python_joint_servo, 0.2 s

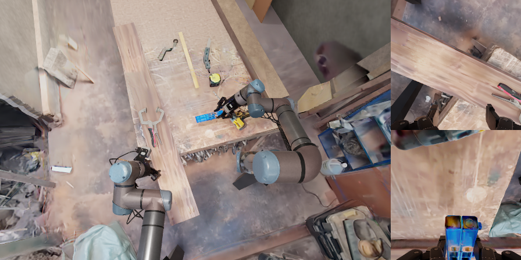R joints 44 -104 134 -107 -52 -108, 416 -418 175, 33 55 -77, -86 51 -1, 40. L joints 42 -90 103 -118 -102 40, 419 61 293, 1 -34 -94, 100 0 1, 67. Camera 124 68 1397, 24 -25 -94, -71 -70 0
right.servo_j([0.774, -1.823, 2.332, -1.874, -0.912, -1.892])
right.gripper.move(0.040)
left.servo_j([0.726, -1.569, 1.796, -2.061, -1.786, 0.706])
left.gripper.move(0.067)

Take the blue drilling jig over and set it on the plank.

right.servo_j([0.437, -1.927, 2.423, -1.880, -0.901, -1.854])
right.gripper.move(0.000)
left.servo_j([0.747, -1.608, 1.825, -2.043, -1.792, 0.728])
left.gripper.move(0.066)
